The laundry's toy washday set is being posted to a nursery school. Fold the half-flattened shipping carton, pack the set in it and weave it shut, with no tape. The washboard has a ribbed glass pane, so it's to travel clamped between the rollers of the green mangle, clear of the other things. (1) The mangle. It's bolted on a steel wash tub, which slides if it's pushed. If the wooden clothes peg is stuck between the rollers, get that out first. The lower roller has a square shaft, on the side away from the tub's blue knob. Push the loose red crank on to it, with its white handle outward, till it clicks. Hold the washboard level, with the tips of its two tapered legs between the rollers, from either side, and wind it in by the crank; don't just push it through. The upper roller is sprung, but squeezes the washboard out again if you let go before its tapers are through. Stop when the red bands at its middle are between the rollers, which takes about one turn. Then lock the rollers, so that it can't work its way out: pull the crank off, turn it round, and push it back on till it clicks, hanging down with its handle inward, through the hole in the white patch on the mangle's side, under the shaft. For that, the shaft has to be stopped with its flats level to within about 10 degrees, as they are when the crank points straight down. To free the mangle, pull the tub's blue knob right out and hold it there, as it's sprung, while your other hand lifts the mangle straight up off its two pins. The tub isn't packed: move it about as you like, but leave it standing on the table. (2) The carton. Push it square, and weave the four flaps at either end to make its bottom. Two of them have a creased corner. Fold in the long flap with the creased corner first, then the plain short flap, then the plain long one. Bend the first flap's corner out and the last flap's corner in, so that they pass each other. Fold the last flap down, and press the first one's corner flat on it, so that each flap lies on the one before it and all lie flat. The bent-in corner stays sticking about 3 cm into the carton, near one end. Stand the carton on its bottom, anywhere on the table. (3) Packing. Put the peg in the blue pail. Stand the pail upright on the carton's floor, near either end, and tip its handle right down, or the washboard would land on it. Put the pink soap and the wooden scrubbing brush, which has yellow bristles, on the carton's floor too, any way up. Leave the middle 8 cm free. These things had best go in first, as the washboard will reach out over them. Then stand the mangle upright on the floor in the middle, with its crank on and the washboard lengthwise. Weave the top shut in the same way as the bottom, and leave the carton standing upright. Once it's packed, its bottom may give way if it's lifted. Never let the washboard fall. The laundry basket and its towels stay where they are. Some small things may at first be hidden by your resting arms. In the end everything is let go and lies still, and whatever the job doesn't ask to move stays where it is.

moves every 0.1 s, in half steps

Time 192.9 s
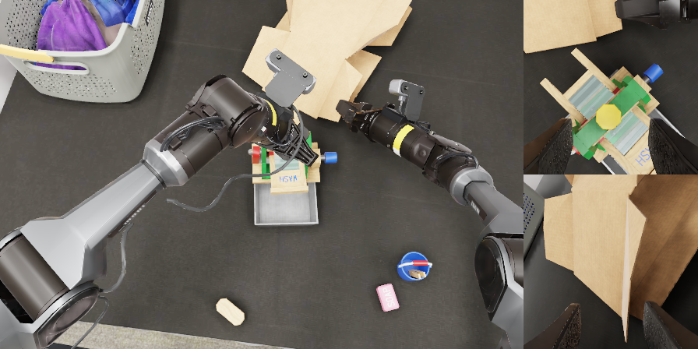C568 R537693362445547569575564516042 L506664334532588534573500432051

R508500501
R502512514498502500500 L503518504
R498520525 L503532506
R497526531498504502500 L505538509500502500500
R496526527 L508538513
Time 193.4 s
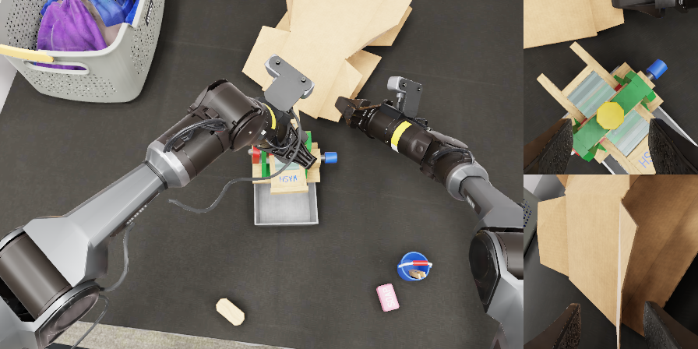C568 R537696365445546569574565516042 L506668334531589534573500432051

R497520521 L510530511
R495514519 L511524508
R495510517 L511520508
R495510517 L513518508
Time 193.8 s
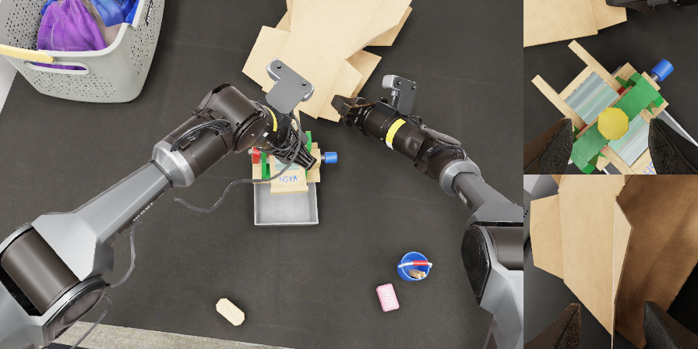C568 R536699367445546569574565516042 L506672335531589534574500432051

R495510517 L513518508
R498508514 L511516508
R500506510 L511514508
R499506508 L511512508
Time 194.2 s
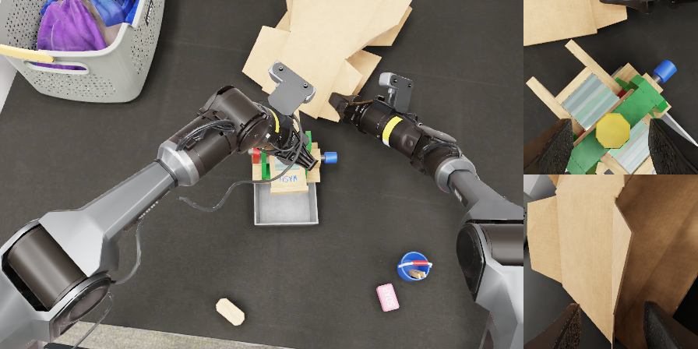C568 R535699369445546570574566515042 L507674336530589533574500432051

R501506506498504498490 L509506507501502496492
R501506506498504498490 L509504505501502496492
R503504504498504498488 L507502505
R503504504498504498493 L509502503
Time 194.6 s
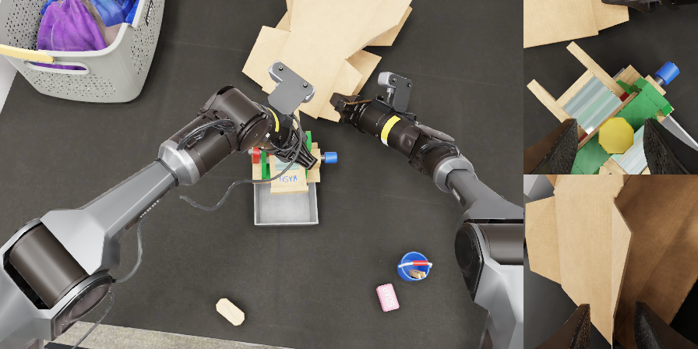C568 R535700369445546570574566514027 L507675337531589534573501432044

R505504503 L508502501
R503502504 L508502501
R502502502 L508500501
R502502502 L508500501
R502502502500502498490 L508502501502502498490
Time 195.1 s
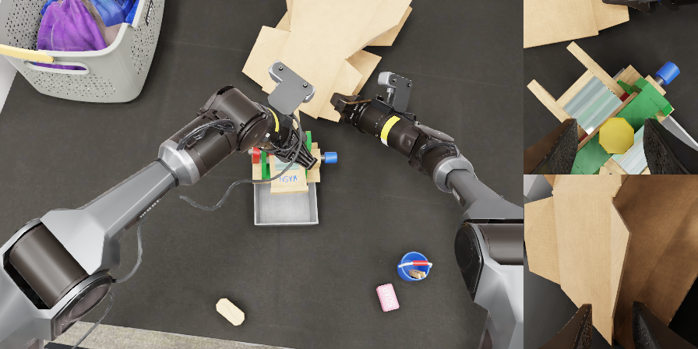C568 R535700369446547570574566514024 L507675337531589534573501432041

R502502502500502498490 L508500501502502498490
R502502502500502498485 L508500501500502498481
R502502502500502498487 L508500501500502498485
R502502502500502498492 L508500501502502498492
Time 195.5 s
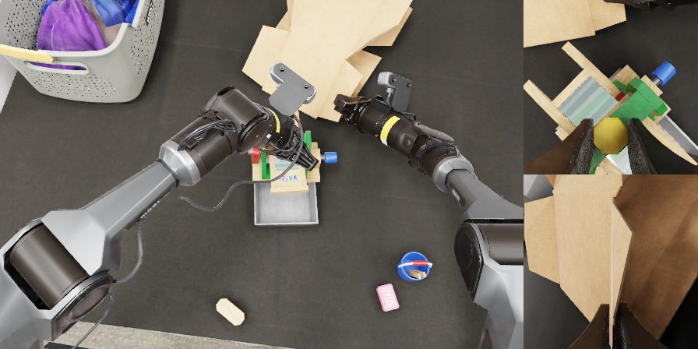C568 R535700369446547570574566514003 L507675336531589533573500432022

R502502502 L505500503
R502500502 L505500503
L505500503
L505500503502502498490
R504502501 L505500503502502498490
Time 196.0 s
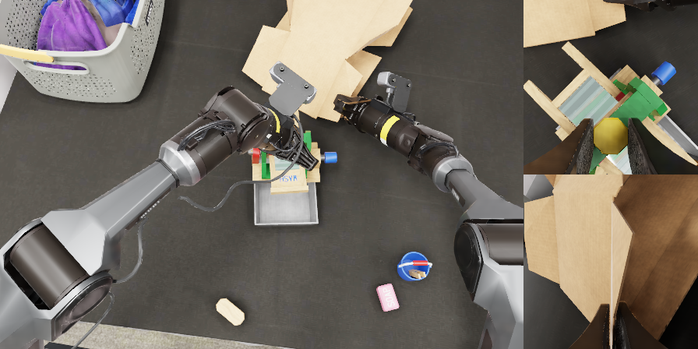C568 R534700369446547570574566514003 L507675336531589533573500432022

L505500503502502498490
L505500503
L505500503
L505500503
L505500503
L505500503
L503500504
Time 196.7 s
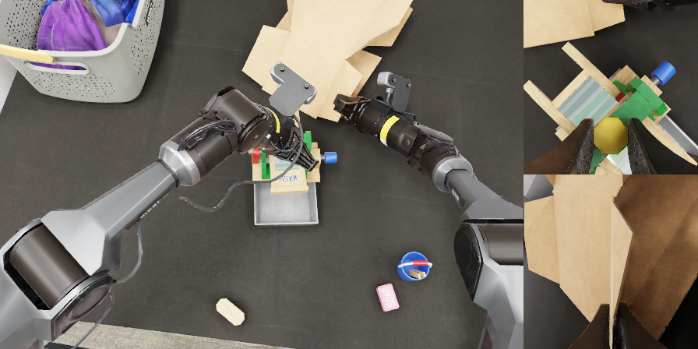C568 R534700370446547570574565513003 L507675336531589533573500431022

L503500504
L503500504
L503500504
L503500504
L503500504
L503500504
L503500504
L503500504
L503500504
L503500504
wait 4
L496494501
L492488499
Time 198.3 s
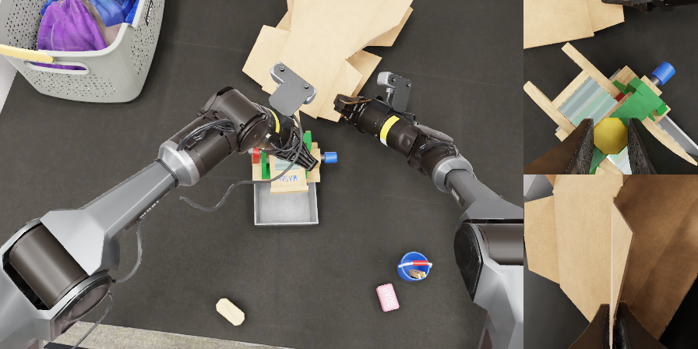C568 R534700370446547570574565513003 L507675336532589533572500431022

L475490494
L460492488
L438494481
L419496474497498505490
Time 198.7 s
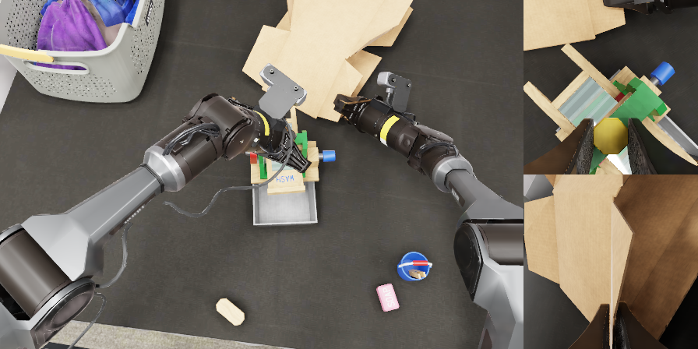C568 R534700370446547570574565513003 L504674336536586536573498432022

L398500465493500509490
L384502459494504513490
L378500454494506513490
L379502452494506513490
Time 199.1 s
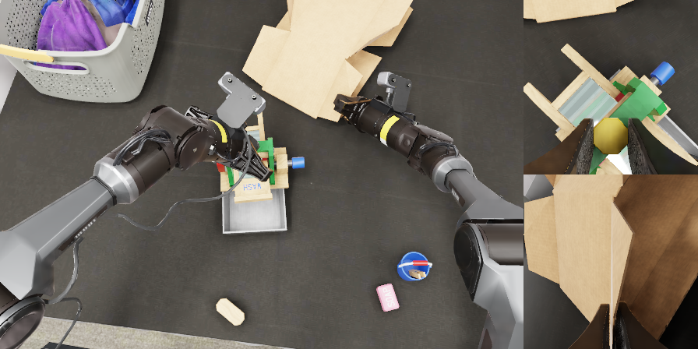C568 R534700370446547570574565513003 L489674332535587536573498432022

L384500453494504511490
L386500453495504509490
L387498450495504507490
L389498450493504507490
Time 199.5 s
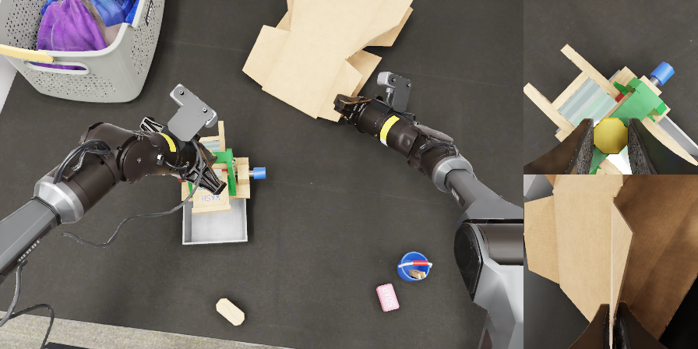C568 R534700370446547570574565513003 L472674327534587536573499432022

L391498450493504507490
L393498450493506505490
L395496447493506505490
L398496445493508505490
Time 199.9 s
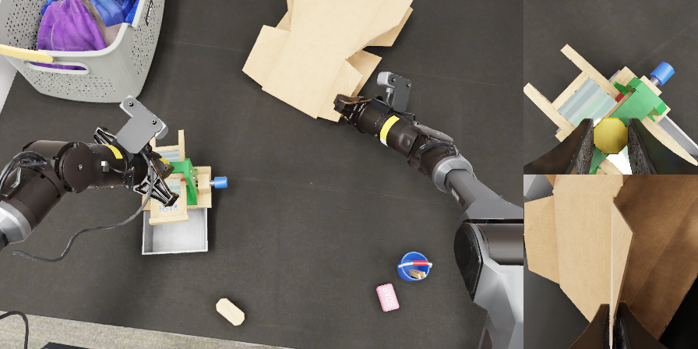C568 R534700370446547570574565513003 L454675322533588536574500432022

L404496444492510503490
L411496445494510501490
R490498487 L415496446494512501490
R480496477500502500499 L419494448494514501490
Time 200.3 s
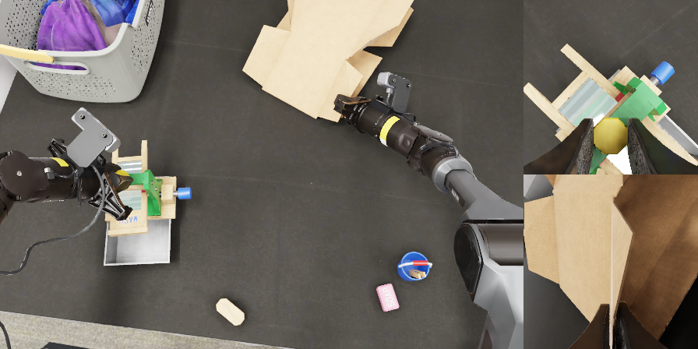C568 R535700369447547570575565513003 L439675317533588535573500431022

R460498449500506500499 L419494448494514501490
R438500426500506500499 L421494447494514501490
R420500413500506502499 L423494447494514501490
R415500410500504502499 L423494449494514499490
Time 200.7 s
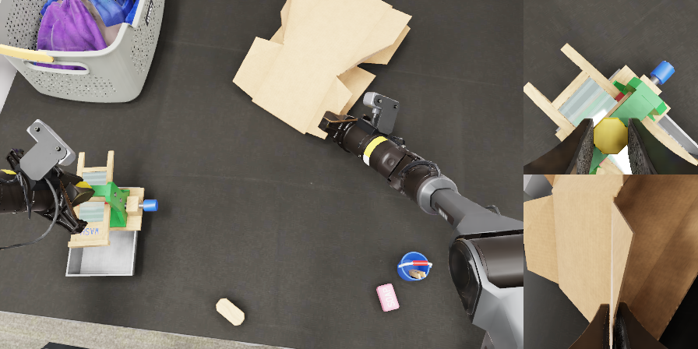C568 R527700358451548573575565507003 L424675312534588533570500429022

R417500409502504500499 L434492451496516499490
R421498409502506500499 L443492456496516499490
R421498409502506500499 L456494462496514499490
R421498409502506502499 L465494467495514497490
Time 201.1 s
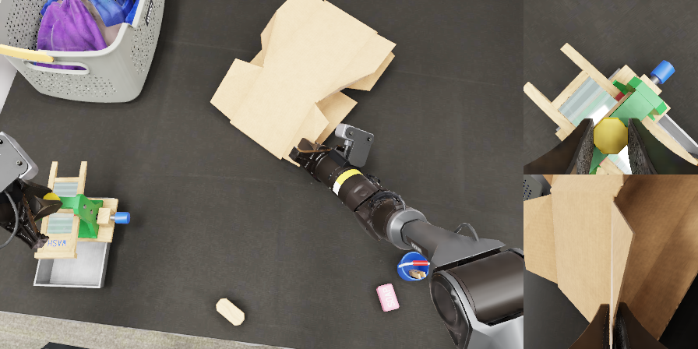C568 R515700343456549575576565502003 L413674307535588532567500426022

R424498411504506501499 L486498476495512497490
R426498410504508501499 L505502483495510497490
R428498410504508499499 L512502488495508497490
R428498410502508500499 L512502488495506497490
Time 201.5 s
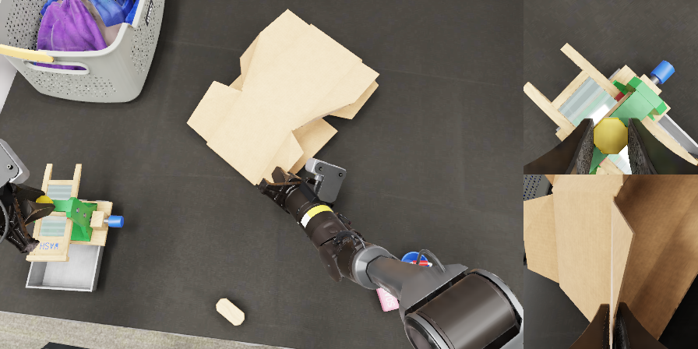C568 R502700329459549577575566499003 L411674307536588531566500425022

R438500423502508500499 L512502488495506497527
R449502433504506499499 L512502488495506497527
R472500460504504497514 L512500486493506497518
R489500479504502497508 L515498481491506495500
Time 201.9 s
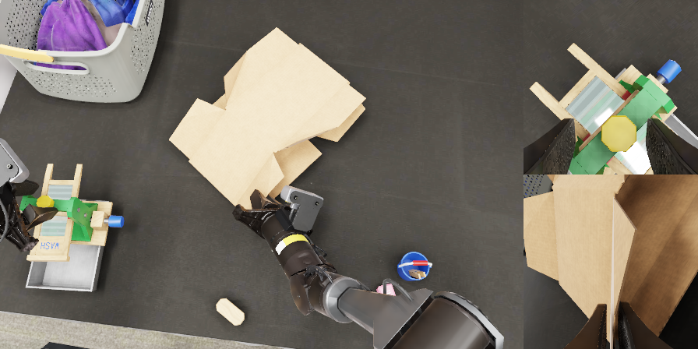C568 R494700319462549578576565497009 L410675307534588533565503424047

R499498494504500499528 L509488476490492498500
R502496500504502501524 L504476471488478502500
R502494502504502501518 L501474469489454506500
R501494504504502501506 L503478469491436509500
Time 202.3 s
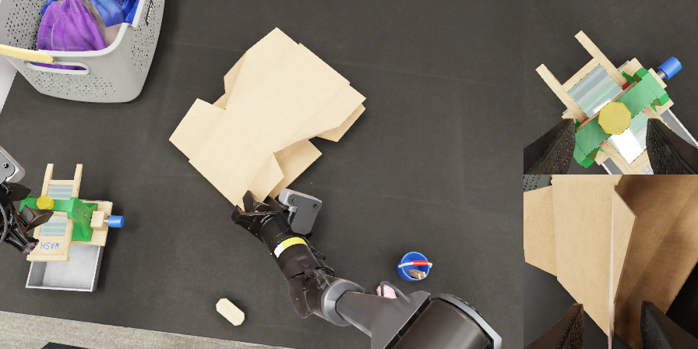C568 R494701318462550578577564496039 L409672305526590535576503435048

R513480480 L506480473501426506500
R524464456 L501478478509422503500
R527418464510504515500 L500470484519422495500
R524378482520508527500 L502466488529424490500
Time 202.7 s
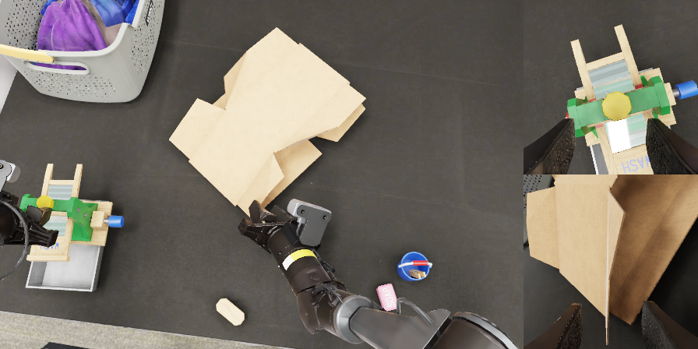C568 R498695312462549578575566496040 L409668303505587548596509473048

R521348507527514542500 L507458491537430480500
R521336521530518552500 L509452495543434475500
R543348546529526554500 L507466495529458479500
R567364567526534553500 L503484493514478488500
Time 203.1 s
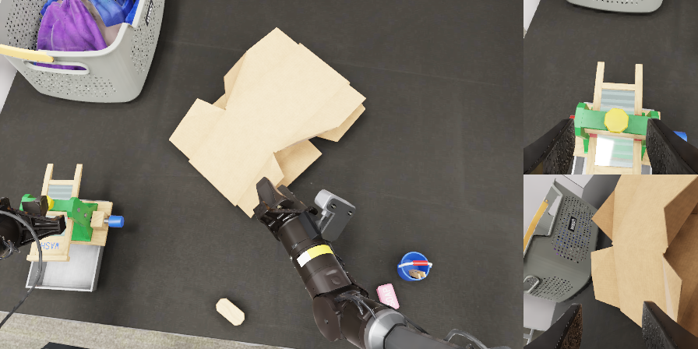C568 R500675314460531586559581498040 L410662303495576565600502505048

R591406589521540545500 L501496494503492495500
R603434602516544540500 L501500492
R610462609514544536500 L503500491
R612486610511544533500 L503502491
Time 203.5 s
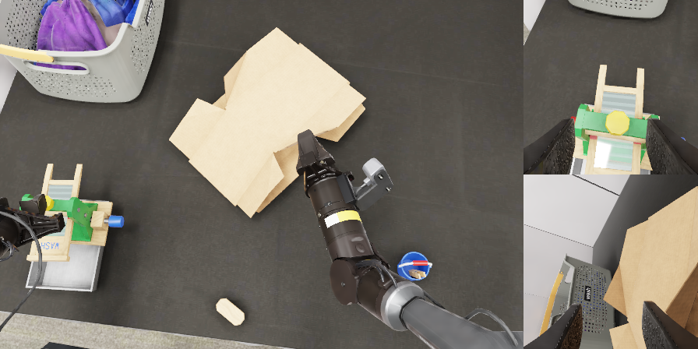C568 R518665332479518596537592491040 L409661303494575566600500508048

R600530596506538525500 L503502491
R583564580499532522500 L503502491
R559600556492524513500 L503500491
R538616539489516506500 L503500491
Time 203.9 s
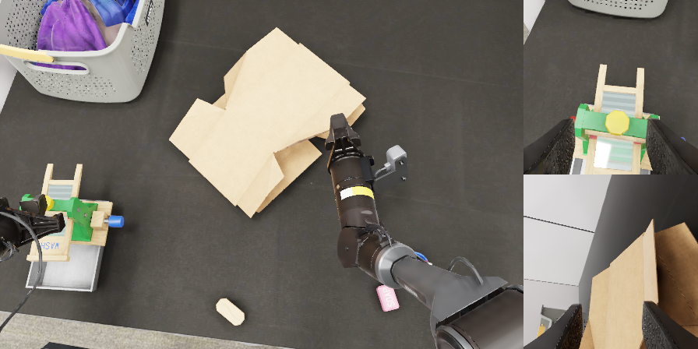C568 R531680344494524597527594479040 L410661303494575566600500508048

R520574523494510503500 L503500491
R510524515502506502500 L503500491
R504486512509502503500 L503502491
R503476510510502502500 L503502491
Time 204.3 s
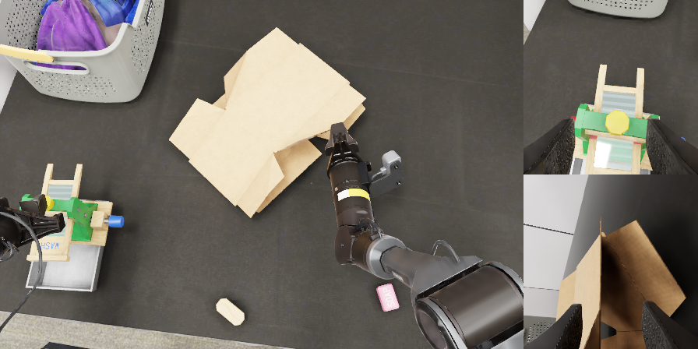C568 R532689345497529596527593473040 L410661303494575566600500508048

R505478507510502502500 L503502491
R505480507510502502500 L503500491
R505478507510502502500 L503500491
R503480508510502502500 L503502493
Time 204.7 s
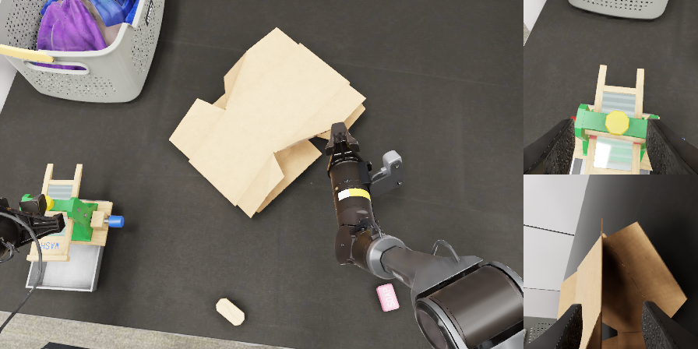C568 R532689345497528596526593474040 L410661303494574567600500508048

R503480508510502502500 L503502493
R503480508510502502500 L503502493
R503480508509502503500 L503502493
R503482508509502503500 L503502493
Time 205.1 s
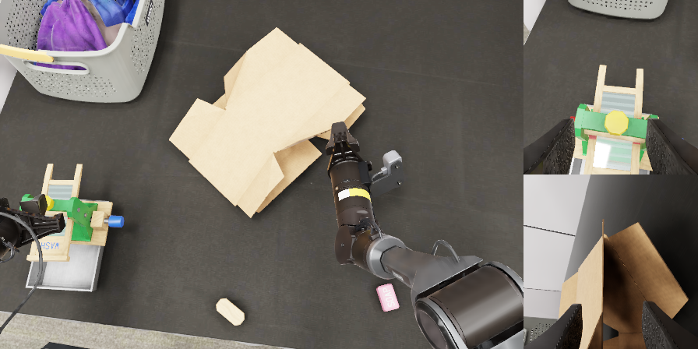C568 R532689345497528596526593474040 L410661303494574567600500508048

R503482508509502503500 L501502492
R503482506509502503500 L501502492
R503482506509502503500 L501502494
R503482508509502503500 L501502494
R503482506509502503500 L501502492
R503482506509502503500 L501502494
R503482508509502503500 L503502493
R503482508509502503500 L503502493
R503482506509502503500 L501502492
R503482506509502503500 L501502492
R503482506509502503500 L501504492
R503482508509502503500 L501504494
R503482508509502503500 L501502494
R503484506508500501500 L501502494
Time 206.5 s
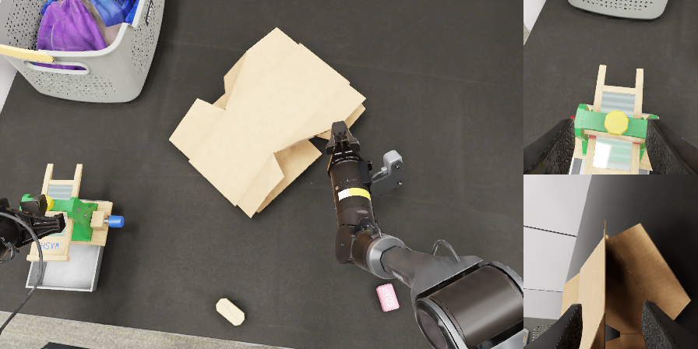C568 R532688346497527596526593475040 L410661303494574567600500508048

R503486506506500501500 L501502494
R503486506506502501500 L501502494
R501488504506500501500 L501502494
R499486504506500501500 L501502494
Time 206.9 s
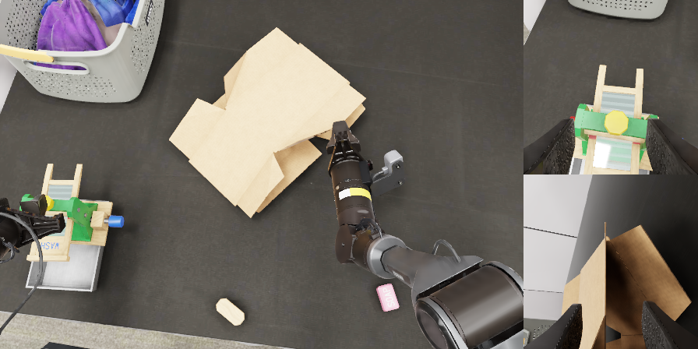C568 R533688346497527596525593475040 L410661303494574567600500508048

R505492530509502503500 L546518507505522503490
R509498557509504505500 L588534523511544508490
R509500561509504503500 L619544536520558511481
R504502552506502501500 L626542543528560510481
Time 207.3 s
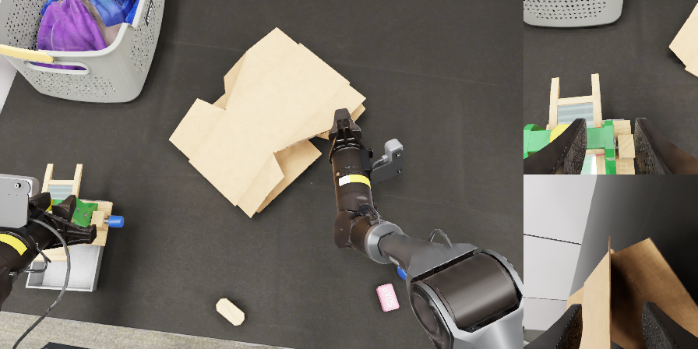C568 R534689353499524597523595477040 L423666306508569572599505484027

R499502535 L629542547529556506481
R498500525 L631542547527554502484
R498498514 L632542545524550496487
R497496509 L634542542521548493491
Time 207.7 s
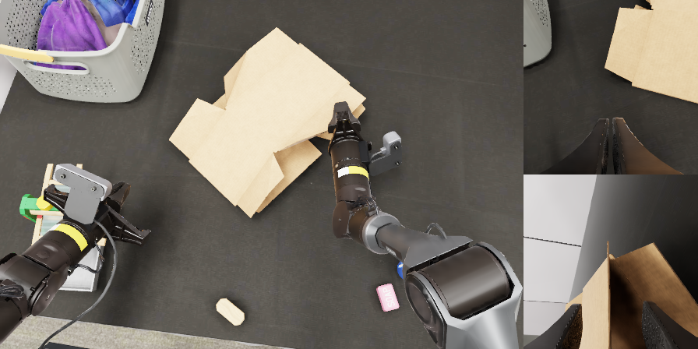C568 R534690357500524597522595477040 L444675314529561574589510456001

R497494505 L625554540517544489500
R499494504 L621564536512542486500
R499494504 L599588525503534481500
R499494504 L582602520497526478500
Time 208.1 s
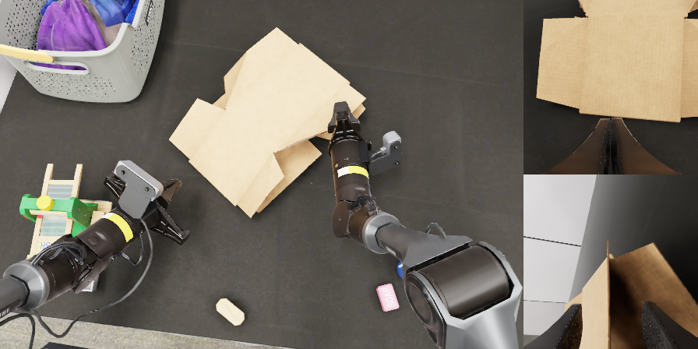C568 R534690357500524597522595477040 L462689319548556568578507438000

R499494504 L563606517491518483500
R499494504 L549606517488512490500
R498494502 L538588521491506495500
R498496502 L530572524
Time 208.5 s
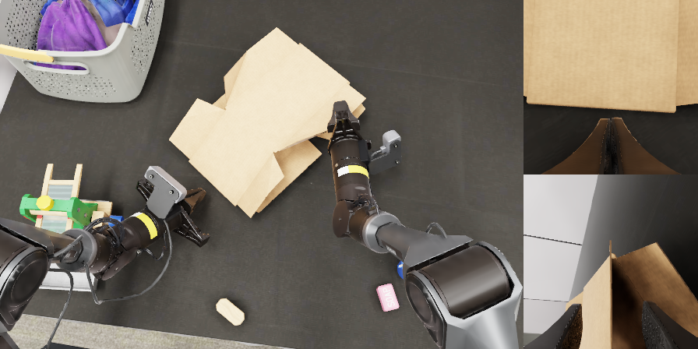C568 R534690357499524597523595477040 L469707322555558560575499433000

L530540524
L528516526
L519502519
L510500511
